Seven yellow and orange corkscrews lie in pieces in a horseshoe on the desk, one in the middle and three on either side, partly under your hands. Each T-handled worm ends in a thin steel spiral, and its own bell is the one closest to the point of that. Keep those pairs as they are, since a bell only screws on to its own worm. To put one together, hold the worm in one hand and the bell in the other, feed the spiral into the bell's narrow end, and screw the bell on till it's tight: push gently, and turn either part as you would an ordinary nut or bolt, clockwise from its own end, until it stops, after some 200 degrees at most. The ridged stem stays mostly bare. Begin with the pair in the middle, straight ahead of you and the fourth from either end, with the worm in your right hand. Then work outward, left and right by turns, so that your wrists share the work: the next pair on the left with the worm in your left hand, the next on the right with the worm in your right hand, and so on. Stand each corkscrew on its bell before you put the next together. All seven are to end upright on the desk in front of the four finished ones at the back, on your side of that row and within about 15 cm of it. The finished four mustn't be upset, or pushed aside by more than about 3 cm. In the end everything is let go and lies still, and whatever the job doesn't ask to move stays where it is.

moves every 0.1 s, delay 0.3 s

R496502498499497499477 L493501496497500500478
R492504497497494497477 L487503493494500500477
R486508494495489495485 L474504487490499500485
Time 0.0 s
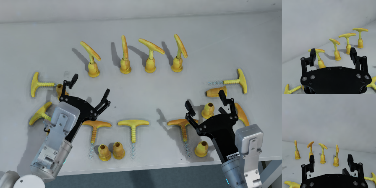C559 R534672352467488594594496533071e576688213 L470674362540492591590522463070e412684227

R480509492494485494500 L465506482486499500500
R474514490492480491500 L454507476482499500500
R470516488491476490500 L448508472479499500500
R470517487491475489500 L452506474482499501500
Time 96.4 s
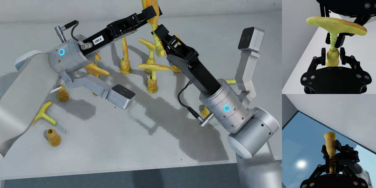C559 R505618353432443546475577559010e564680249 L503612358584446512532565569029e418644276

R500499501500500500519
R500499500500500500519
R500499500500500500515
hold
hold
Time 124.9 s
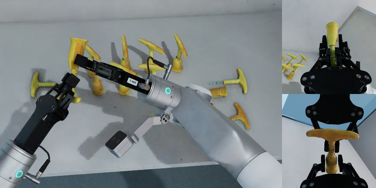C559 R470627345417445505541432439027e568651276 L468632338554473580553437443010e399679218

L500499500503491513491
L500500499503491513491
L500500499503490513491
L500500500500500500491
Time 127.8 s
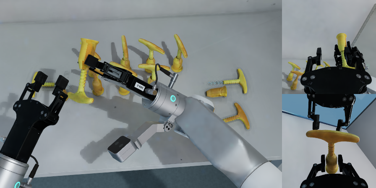C559 R476629345422438513546430445027e571656271 L459632337538477590580459456047e395676214

R538528499477506519490e511533461 L483563516485495525500
R537528500478506519490e508530461 L484554515487495522500
R537529501477507519490 L487543512490497518500
R534530504477507518490 L491530509493498512500
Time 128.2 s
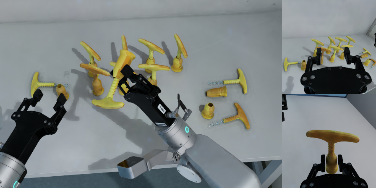C559 R491639347442429540560429462027e577668259 L453658343534509594593480468047e388670215

R531530506478506519490 L493521507495498509500
R527530511478506519490 L497510504498499505500
R523531515478506519490 L500502502
R519531519478506519490
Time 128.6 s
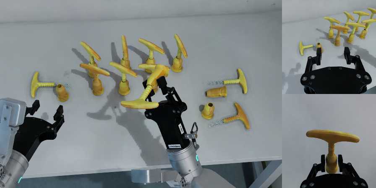C559 R509653350470437571577440479027e579678244 L447676347525530592597500474047e387668220

R517532522478507519490
R513532526478507519490
R511533529479506519490
R511533531479506519490
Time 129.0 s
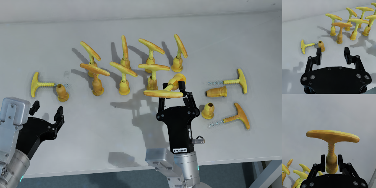C559 R518665357491456589589455487027e575683239 L447676348524531592597501474047e387668221

R511533532478507519490
R510531532479507519490
R510530533479507519490
R510532534482506516490
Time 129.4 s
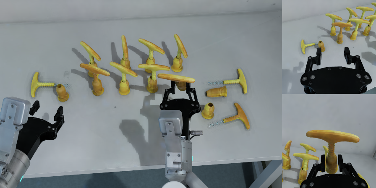C559 R523681369509489599597478489027e565685240 L447676348524531592597501474047e387668221

R509532535487505513490
R507531529493502506490e492482529
R504525524e497482525
R502520514
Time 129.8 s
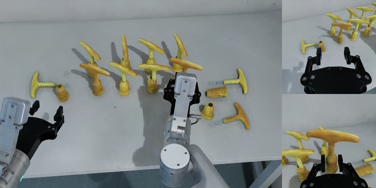C559 R527696383517521596599499483027e554681248 L447676348524531592597501474047e387668221

R499515505
R496507501
R497500501
R496498501500500500520
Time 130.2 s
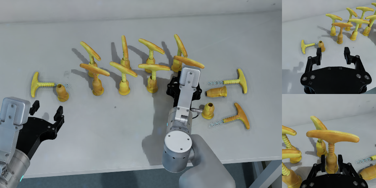C559 R530707390517525595598501482027e551676256 L447676348524531592597501474047e387668221

R496498501500500500520
R497498501501499500516
R498499500
hold
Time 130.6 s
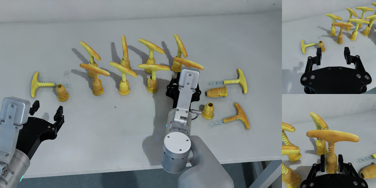C559 R530708391518525595598501481035e551676256 L447676348524531592597501474047e387668221

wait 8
R500495496
R499491492
R500486483
R500482476
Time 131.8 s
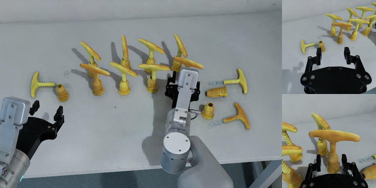C559 R529707390517525595598501482045e551676256 L447676348524531592597501474047e387668221

R509478468496495500500e538512476
R518476463493491500500e552510472
R525483465494490499500
R522495470494491500500
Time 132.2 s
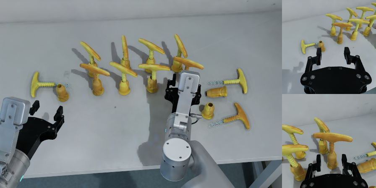C559 R529701382515526595599501484045e557680249 L447676348524531592597501474047e387668221

R523501475494493499500
R515500485496495500500
R512503489497496500500
R511506489497497500500
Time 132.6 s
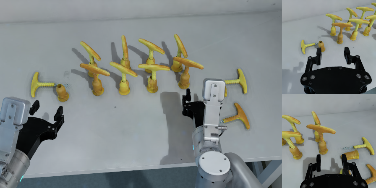C559 R537697369502536593600500498045e574682240 L447676348524531592597501474047e387668221

R512506489497497500500
R509505491498497500500
R509504493498498499500
R506503496
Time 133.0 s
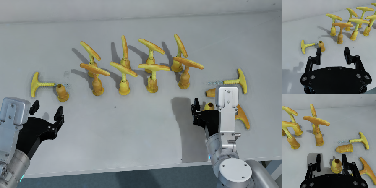C559 R541698364496540592600500504045e582682235 L447676348524531592597501474047e387668221

R505501497
R505503496499499500500
R506504495498498500500
R507503495
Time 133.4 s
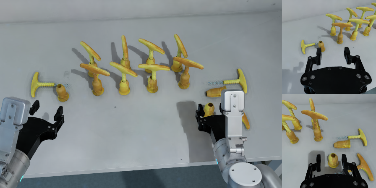C559 R543699361494542591600500507045e585681232 L447676348524531592597501474047e387668221

R505502497
R503501499
R503499500
R502499500
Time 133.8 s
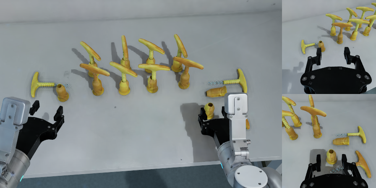C559 R545701359492544590600500509045e587680231 L447676348524531592597501474047e387668221

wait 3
R501506504
R500513508
R498519513500499501500
R496521517
R498516516
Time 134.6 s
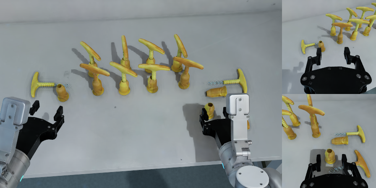C559 R546702360492544590600500508045e587680231 L447676348524531592597501474047e387668221

R497510514
R498504509500500500460
R498501503500500500460
R498500501500500500468
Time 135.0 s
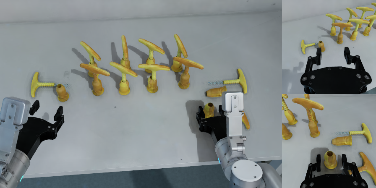C559 R545710367491544590600501509045e585680235 L447676348524531592597501474047e387668221

R498500500500500500472
R498500500500500500472
R499500500500500500472
hold
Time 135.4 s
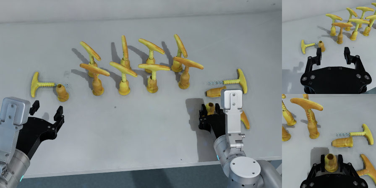C559 R545710368491544590600501509028e584680236 L447676348524531592597501475047e387668221

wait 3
R500493500
R500486500
R491476502
R484471502
R471477503
R466487503
R462493502
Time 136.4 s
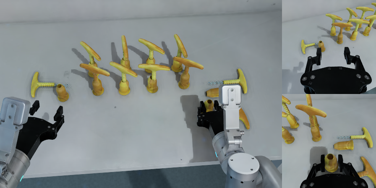C559 R542704367492544589600500509028e583680238 L447676348524531592597501475047e387668221

R475496501
R475501501
R473506502
R470505501
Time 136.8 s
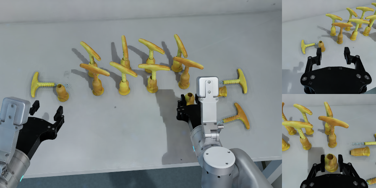C559 R529699368491544590600501509028e575681242 L447676348524531592597501475047e387668221

R482503501
R493509501
R499513501
R500515500
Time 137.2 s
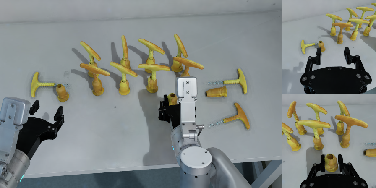C559 R519700369491544590600501509028e569682244 L447676348524531592597501475047e387668221

R499513499
R500511499
R500508499
R500507499
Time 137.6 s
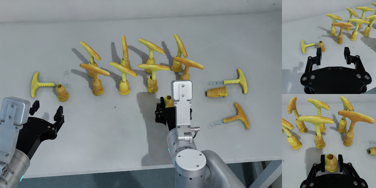C559 R518704369492543590600501509028e567682244 L447676348524531592597501475047e387668221

R500508499
R499509499
R499508499
R500505500
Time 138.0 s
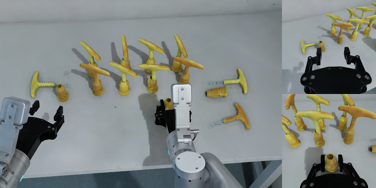C559 R518707369492543590600501509028e567682244 L447676348524531592597501475047e387668221

R500503500
R500501500500500500520
R500501500500500500520
R500501500500500500517
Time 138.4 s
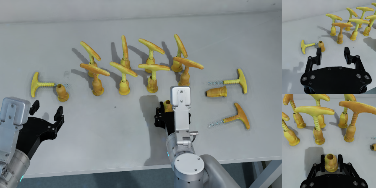C559 R517709369492544590600501509028e567683244 L447676348524531592597501475047e387668221

hold
hold
hold
hold
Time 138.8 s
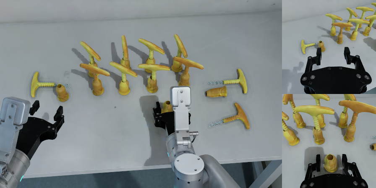C559 R517710369492544590600501509047e567683243 L447676348524531592597501475047e388669221

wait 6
R501494494 L506502501
R501488489 L513504501
R506476482500500500485 L526508503501502499500
R509467477500500500485 L534510504501503499500
R531468483500497500490 L546514505501504499500
R551473491499494500500 L554515507502504499500
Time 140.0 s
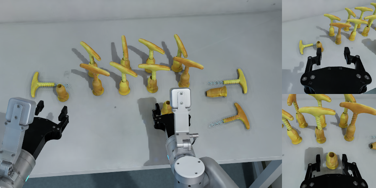C559 R517706366491544589600501509044e569683241 L451677348524530592597501474047e390670223

R570486496500494499500 L561517507502504498500
R571496495500493499500 L563517507502505498500
R573507494499494498500 L564518507502505498500
R571508496499494498500 L563518508502505498500
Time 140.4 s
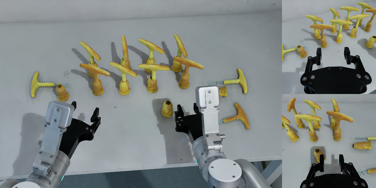C559 R531696359485545588599502516032e582681235 L470683351529528592595501470047e400676229

R560515496498495498500 L561518507501504499500
R551518497499497498500 L559517507501504499500
R532519497499498499500e509493491 L546519509501503499500
R522517499 L534523510501503499500
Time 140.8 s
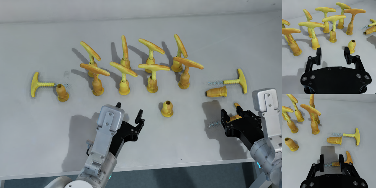C559 R557698357475546585596501527032e602671227 L494691354535524591593500464047e415682238

R509508500 L518521509
R504502500 L509518507
L503509504
L502503501
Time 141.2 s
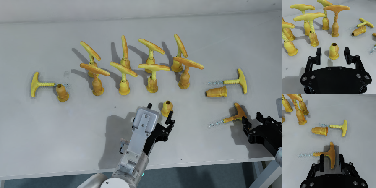C559 R569705357474547584595500530032e607667224 L511699358539522590592500460047e427683243

hold
hold
hold
hold
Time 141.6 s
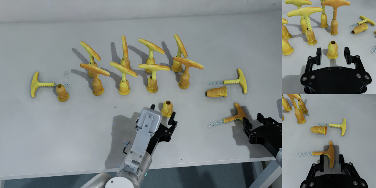C559 R570705357474547584595500530032e606667224 L512702360539522589592500460047e430683245

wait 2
R499505502 L503505504
R498510505 L505510509
R495518507500500501500 L508514514500500501500
R495521509 L509516518
R496520506 L509511517
R498515503 L507506514
R499511501 L504501508501500500460
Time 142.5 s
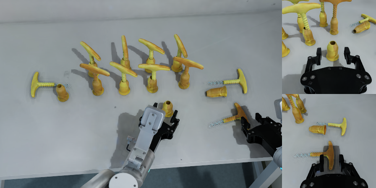C559 R569710359474547584595500530032e605669226 L515707364539522589592500460047e433682247

R499509500 L501500503501500500460e497495507
R498505500500500500467 L500501500500500501465e495496506
R498502500500499500467 L497501501500500501472
R499502500500500500480 L497501500500500500472
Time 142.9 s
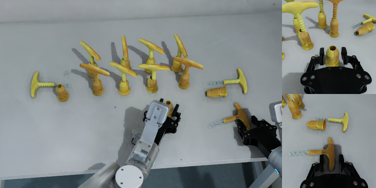C559 R569715360474547584596500530032e603670227 L517709369539521589592500460032e438680251

R500501500500500500487 L498501500500500500472
R499501500500500500487
R499502500500500500487
hold
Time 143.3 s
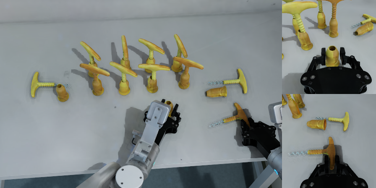C559 R568716360473546585595500530014e602670227 L517709369539521589591501459029e437679252

hold
L499493500
L499485500
R500494499 L497469502505500502490
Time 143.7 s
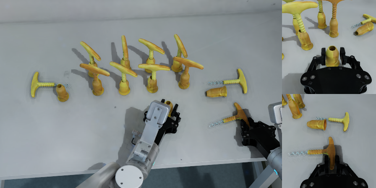C559 R568716360473546585595500530014e602671227 L517709369539521589591501459029e437679252

R500487499 L493458504509500504490
R498474500500503500490 L487454506517501508490
R497465501501507500490 L483453507524502512490
R487472500501515500490 L479454507526502513490
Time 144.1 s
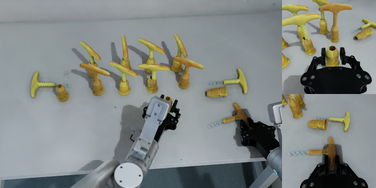C559 R568714359473547584595501530014e602671227 L516699369539518591591506460029e433678253

R479485499501522501490 L479453508527502513490
R470491497501524502490 L479453508527502514490
R473491497501526502490 L479454508526502514490
R471491498501526502490 L481454506526501513490
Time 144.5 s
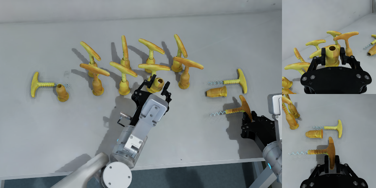C559 R565706359494547588600499508014e595675227 L508679372541490591586537465029e424674256

R471491498501526501490 L483455504527501513490
R474499499501523501490 L488456501527502514490
R476508500501521502490 L489457500526501514490
R487520500500512501490 L494458496526502513490
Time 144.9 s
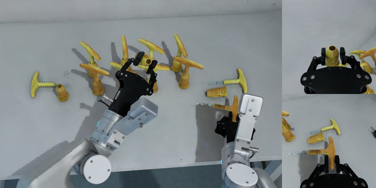C559 R557703358525547585596499472013e574685231 L501662373546468583577560480029e418668260

R493526501 L497459493527502513490
R503523500 L500460490527501514490
R502517500 L503461488526501514490
R502507500 L506461486526502513490
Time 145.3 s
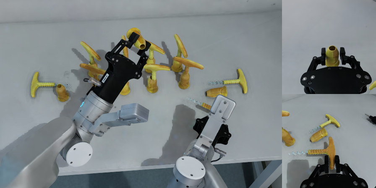C559 R549708358543547577587501451013e556687236 L498645372557449565563577506029e415661265

R502502500 L507461485527502513490
R502499500500500500519 L508462484527502513490
R501499501500500500519e507499503 L509463484526502513490
R501499501501500500516e508498503 L508468487522502511490
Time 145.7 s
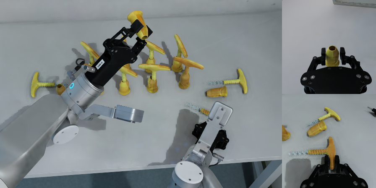C559 R549714357543547577587500451013e556687236 L500628365571440538545580540029e414651271

R502497502 L507471489518501509490
L506480492513501507490
L504486494510501504490
L503493497505500502490
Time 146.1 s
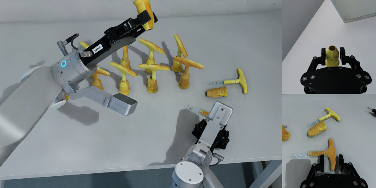C559 R549714358543546577587500451031e558687236 L502616359580443519535571562029e415642275

L504497498
L502500499
hold
hold
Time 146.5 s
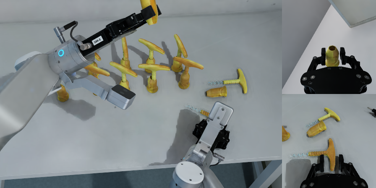C559 R549714358543547577587500451031e558687236 L503612357583446512532565569029e415638277

R499492498
R499485496
R497480497500494500500
R497478497499489500500
R500486501500481500500
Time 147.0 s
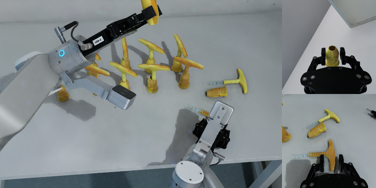C559 R549710357543546577587500451031e560687236 L503612357583446512532565569029e415638277

R500496505501474501500
R505502504500473499500
R504500504500472499500
R504500505500472499500
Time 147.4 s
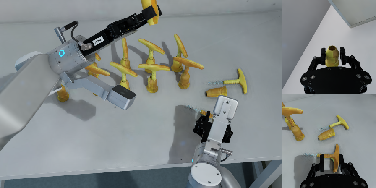C559 R547705358524547585596501472031e569686233 L503612357583446512532565569029e415638277

R505500505500472498500
R504500506500472499500
R505501506500472499500
R506500507500472498500
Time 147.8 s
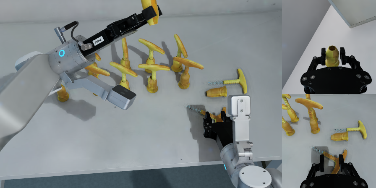C559 R546705360486546588599501515031e591678231 L503612357583446512532565569029e415638277

R506501507500472498500
R505500508500473499500
R506500508500474499500
R504499508500478500500
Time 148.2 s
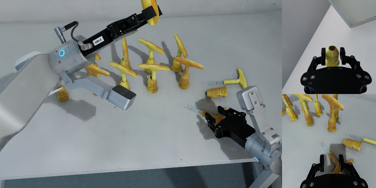C559 R545705361446546570580501561031e602665239 L503612357583446512532565569029e415638277

R503499508500482500500
R501500506500487500500
R502500505500491499500
R501501502500495499500
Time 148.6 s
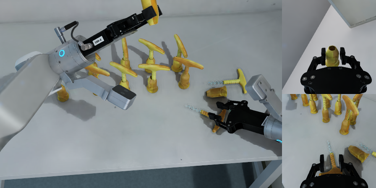C559 R546705363425546547554501584031e599658252 L503612357583446512532565569029e415638277

R500500502
hold
hold
hold
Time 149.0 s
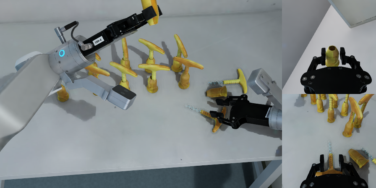C559 R547705364422547542547500588031e595656259 L503612357583446512532565569029e415638277

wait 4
R498504501
R496509502
R493516503
R492521504
R494518503499501501500
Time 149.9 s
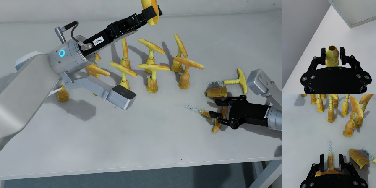C559 R546707364422547541546500589031e593656260 L503612357583446512532565569029e415638277

R497514502
R500510501
R500508500
R501504500500500500468
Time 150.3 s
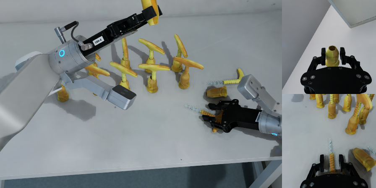C559 R543713365422546541547500588031e589657263 L503612357583446512532565569029e415638277

R500502499500500500468
R500502499500500500481
R501501500500500500491
R502501500500500500491
